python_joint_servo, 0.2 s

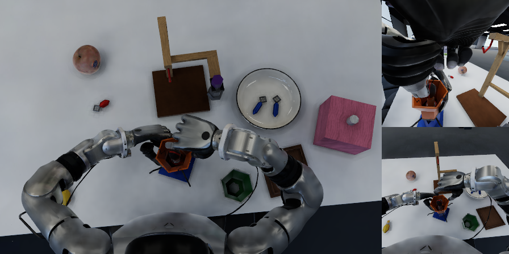R joints -41 -53 25 -29 -8 -16 56, 222 -24 204, -2 17 -99, -33 -93 -15, 42, tips -14 -69 138, -14 -124 135, 0 -77 86, 15 -79 83, 27 -83 74. L joints -42 48 -76 11 -21 -30 -16, 224 6 89, -64 -58 -50, 67 -74 1, 53, tips -4 64 136, -6 131 132, 6 81 79, 21 83 75, 35 84 71. Camera 69 -38 956, 26 0 -97, -1 -100 0
right.servo_j([-0.711, -0.930, 0.444, -0.506, -0.147, -0.276, 0.970])
right.gripper.move(0.042)
right.move_thumb(-0.014, -0.069, 0.138)
right.move_index(-0.014, -0.124, 0.135)
right.move_middle(0.000, -0.077, 0.086)
right.move_ring(0.015, -0.079, 0.083)
right.move_little(0.027, -0.083, 0.074)
left.servo_j([-0.735, 0.841, -1.333, 0.198, -0.363, -0.531, -0.283])
left.gripper.move(0.053)
left.move_thumb(-0.004, 0.064, 0.136)
left.move_index(-0.006, 0.131, 0.132)
left.move_middle(0.006, 0.081, 0.079)
left.move_ring(0.021, 0.083, 0.075)
left.move_little(0.035, 0.084, 0.071)

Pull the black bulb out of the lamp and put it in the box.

right.servo_j([-0.834, -0.805, 0.635, -0.540, -0.307, -0.144, 1.071])
right.gripper.move(0.040)
left.gripper.move(0.043)
left.move_thumb(-0.005, 0.063, 0.136)
